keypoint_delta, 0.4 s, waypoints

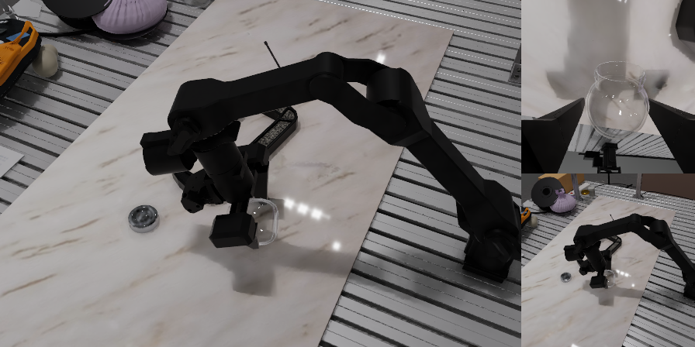R -30 695 519, 32 95 -6, 15 1 99, 85. Camera 737, -3 74 67, 100 4 0

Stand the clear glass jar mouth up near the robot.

R499501500502499509499499491
